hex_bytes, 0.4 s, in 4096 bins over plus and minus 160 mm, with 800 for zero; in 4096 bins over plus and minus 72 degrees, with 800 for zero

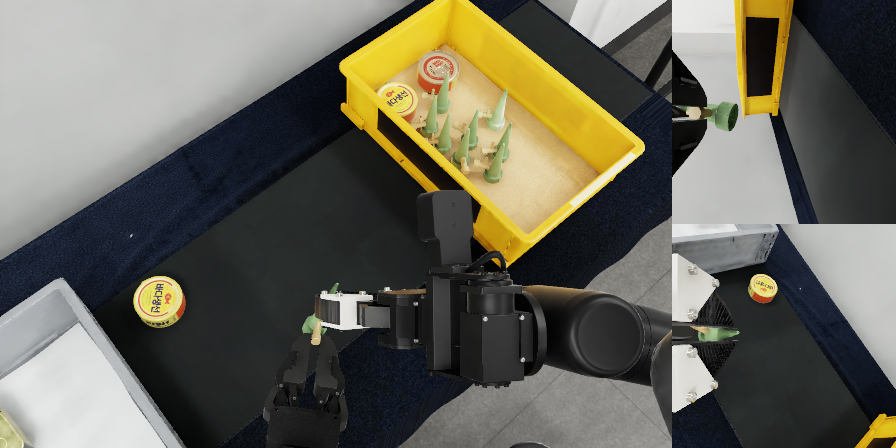R -10 901 346, -48 79 38, 88 43 23, 13. L -26 924 298, 9 34 94, -99 -8 12, 12. Camera 1117, 0 89 45, 100 0 0

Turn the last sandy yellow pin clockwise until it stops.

7F27FC8028047FB801FFF7FC7F9808800800800AE7
